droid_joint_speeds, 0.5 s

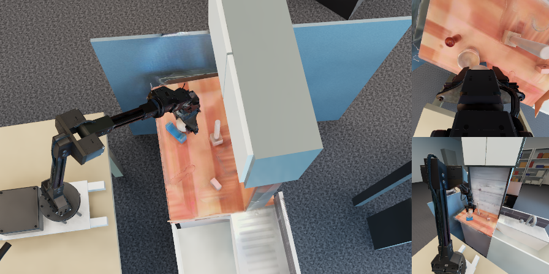R joints 28 22 10 1 58 -2, 308 166 94, 0 1 -100, 48 -88 -1, 40. Camera 306 -245 1272, 4 29 -95, 99 -14 0

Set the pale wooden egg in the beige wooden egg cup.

[0.08, 0.03, -0.10, 0.00, 0.09, 0.02, 0.44]
